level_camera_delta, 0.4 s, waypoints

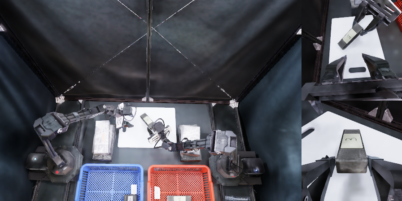R 39 1196 439, -48 49 72, 83 0 56, 42. L -86 1180 467, 70 72 -3, -2 -2 -100, 52. Camera 1255, 2 89 46, 100 -3 0

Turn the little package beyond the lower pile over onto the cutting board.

R503519487483499490493 L502501498501501500501
